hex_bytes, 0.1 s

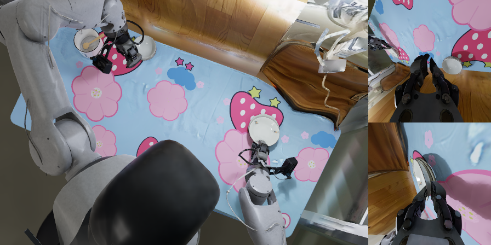R 281 1433 149, 23 65 72, -21 76 -62, 5. L -171 1290 406, 25 87 -43, -67 47 58, 0. Camera 1470, 0 99 15, 100 0 0

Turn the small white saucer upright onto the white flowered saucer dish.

8077FC800809805803D8C800800800800800800FFF
